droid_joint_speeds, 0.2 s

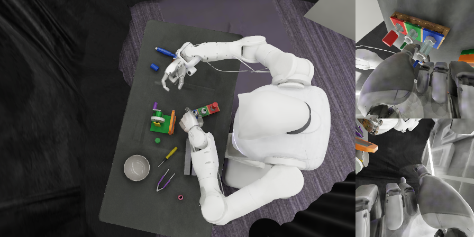R joints 35 -39 63 76 -57 41 18, 467 -141 240, -24 97 6, -93 -24 26, 43, tips -54 -63 200, -52 -116 198, -28 -72 101, -7 -73 95, 13 -82 86. L joints 79 -37 -15 105 -83 -6 -22, 350 -70 78, -15 -48 -86, 96 -29 -1, 26, tips -47 73 194, -46 108 195, -26 75 101, -7 77 96, 12 80 85. Camera 393 244 1402, 3 -20 -98, -99 -14 0

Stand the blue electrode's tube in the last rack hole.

[0.00, 0.00, 0.00, 0.00, 0.00, 0.00, 0.00, 0.52, 0.000, 0.000, 0.000, 0.000, 0.000, 0.000, 0.000, 0.000, 0.000, 0.000, 0.000, 0.000, 0.000, 0.000, 0.000, -0.06, 0.04, -0.04, -0.10, -0.05, -0.06, 0.06, 0.87, 0.000, 0.000, 0.000, 0.000, 0.000, 0.000, 0.000, 0.000, 0.000, 0.000, 0.000, 0.000, 0.000, 0.000, 0.000]
